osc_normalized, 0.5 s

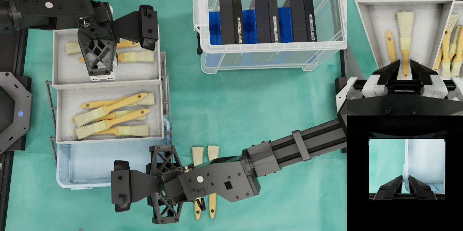R -166 67 69, -3 42 -91, 100 7 0, 11. L 113 163 118, 0 0 -100, -100 -7 0, 24. Camera -150 0 799, 18 3 -98, 1 -100 -2

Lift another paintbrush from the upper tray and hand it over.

[0.000, 0.000, 0.000, 0.000, 0.000, 0.000, 0.83, -0.002, 0.005, -0.004, 0.010, -0.004, 0.002, 0.92]
